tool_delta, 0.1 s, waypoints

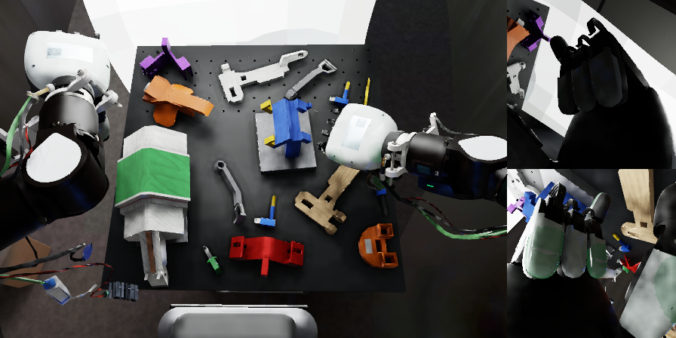R 157 658 280, -18 96 -21, 77 0 -63, 51, tips 40 108 69, 43 35 80, 23 76 1, 39 72 -12, 53 71 -25. L -253 510 318, 14 96 26, -18 -23 96, 63, tips 31 -117 78, 35 -31 87, 15 -76 10, 30 -76 -4, 44 -76 -15. Camera 700, -2 92 39, 100 3 0

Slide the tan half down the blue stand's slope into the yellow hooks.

R496495520499500500497t500500500i500500500 L500500499502500501497
